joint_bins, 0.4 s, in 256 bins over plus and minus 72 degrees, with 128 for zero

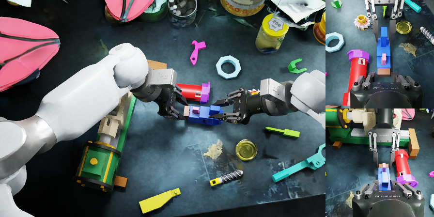R joints -42 26 -21 96 32 -15 -42, 428 -185 77, 25 67 -70, 94 -35 -1, 27. L joints -2 -75 69 -64 -29 16 55, 455 -119 42, -19 -47 -86, -93 36 1, 40. Camera 91 33 1278, 30 -7 -95, -23 -97 0

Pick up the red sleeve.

127 119 131 132 133 130 125 69 123 135 127 119 128 131 129 175
